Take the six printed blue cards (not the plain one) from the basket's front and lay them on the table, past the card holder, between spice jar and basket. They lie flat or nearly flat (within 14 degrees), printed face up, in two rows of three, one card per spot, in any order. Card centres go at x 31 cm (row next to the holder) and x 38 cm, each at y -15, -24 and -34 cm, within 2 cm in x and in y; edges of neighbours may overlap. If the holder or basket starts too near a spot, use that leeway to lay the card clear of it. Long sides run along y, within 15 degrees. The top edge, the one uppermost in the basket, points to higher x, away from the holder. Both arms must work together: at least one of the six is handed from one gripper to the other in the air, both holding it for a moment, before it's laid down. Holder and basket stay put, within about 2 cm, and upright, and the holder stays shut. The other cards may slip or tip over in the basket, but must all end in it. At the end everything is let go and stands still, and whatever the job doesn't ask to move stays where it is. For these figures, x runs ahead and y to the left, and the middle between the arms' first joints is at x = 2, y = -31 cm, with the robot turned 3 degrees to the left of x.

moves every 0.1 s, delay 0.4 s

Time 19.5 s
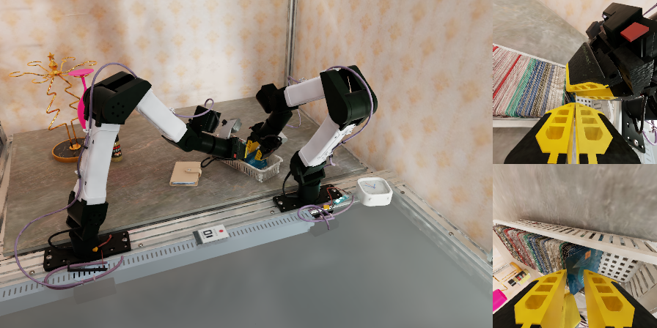C532 R506660526459589520565544438023 L499656522573549548567462436000

R494491511506500503500 L499502499
R494491510506500503500 L499502499
R494491510506500503500 L499502500
R495493508504500502500 L499502500
R497494506503500502500 L499502500
R499496503502500501500 L499502499
R499496502 L499502499
R500497501500500500512 L499502499
R501498499500500500512 L499502499
R501498499499500500507 L499502499
R501498498 L499502499
R501498498
R501498498
R501498498
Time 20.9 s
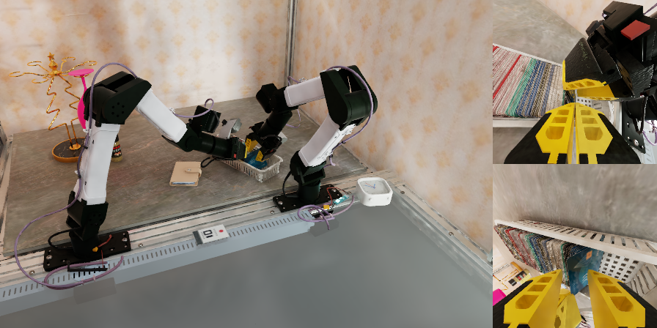C532 R506660526459589520565544439034 L499656522573549548567462436000

R501498498
R501498498
R501498498
R501498498
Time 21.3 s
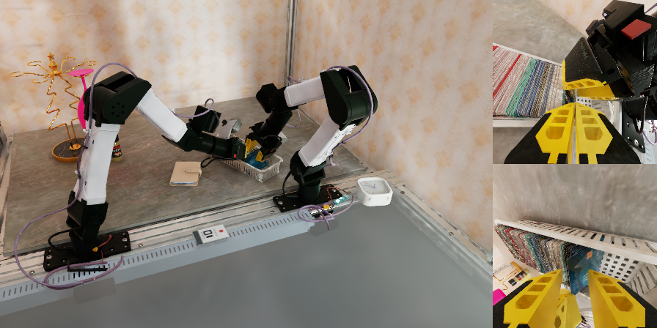C532 R506660526459589520565544439034 L499656522573549547567462436000

R501498498
R500498498
R500499498
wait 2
R499491501504500502520 L500500500
R498484503508500505520 L500499500
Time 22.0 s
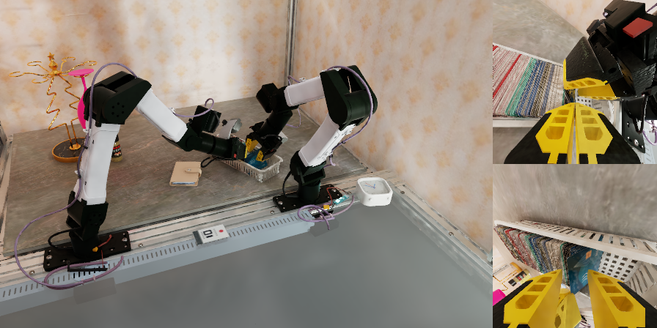C532 R507660526459589520565544438034 L499656522573549547567462436000

R497476505511500507540
R497475504512500507537
R498479503510500506523 L497488503
R498483502508500505500 L494476506
